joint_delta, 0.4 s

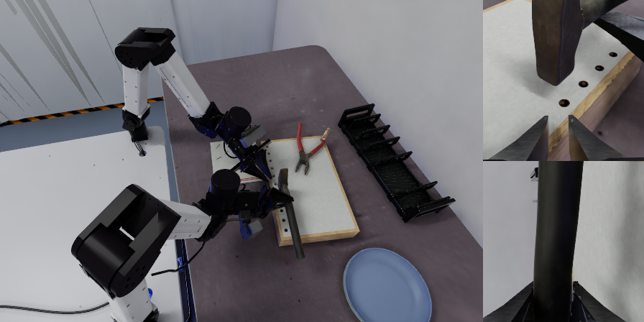R joints 42 103 37 51 47 105, 393 -113 112, 98 -9 -20, -19 9 -98, 21. L joints -32 109 47 38 25 11, 371 -13 74, 48 -79 -38, -85 -52 1, 12. Camera 209 -374 719, 13 55 -82, 97 -23 0

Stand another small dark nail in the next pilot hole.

R513492518471515505479 L498438476422467467500
